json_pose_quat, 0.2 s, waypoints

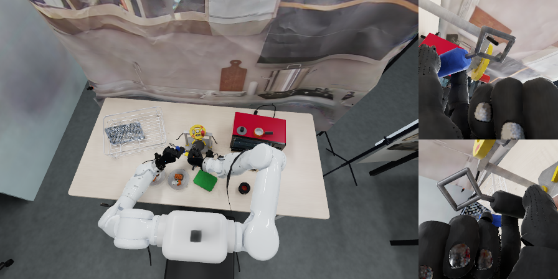R 463 73 178, 80 3 -59, 1 -100 -4, 15, tips 1 -140 190, 6 -166 183, -4 -127 90, 6 -125 86, 10 -127 69. L 468 159 169, 77 -38 -51, 22 -59 77, 18, tips -20 143 189, -16 164 178, -11 134 94, -1 132 79, 10 126 67. Camera -47 -36 1305, 46 2 -89, 7 -100 1
{"right": {"position": [0.463, 0.073, 0.178], "rotation": [0.021, -0.892, 0.004, -0.451], "gripper": 0.015, "thumb": [0.001, -0.140, 0.190], "index": [0.006, -0.166, 0.183], "middle": [-0.004, -0.127, 0.090], "ring": [0.006, -0.125, 0.086], "little": [0.010, -0.127, 0.069]}, "left": {"position": [0.468, 0.159, 0.169], "rotation": [0.350, 0.821, 0.285, 0.350], "gripper": 0.018, "thumb": [-0.020, 0.143, 0.189], "index": [-0.016, 0.164, 0.178], "middle": [-0.011, 0.134, 0.094], "ring": [-0.001, 0.132, 0.079], "little": [0.010, 0.126, 0.067]}}

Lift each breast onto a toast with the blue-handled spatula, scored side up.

{"right": {"position": [0.463, 0.073, 0.187], "rotation": [0.022, -0.892, 0.004, -0.451], "gripper": 0.000, "thumb": [0.001, -0.139, 0.190], "little": [0.010, -0.126, 0.069]}, "left": {"position": [0.469, 0.159, 0.169], "rotation": [0.349, 0.821, 0.285, 0.350], "gripper": 0.000, "thumb": [-0.021, 0.144, 0.188]}}
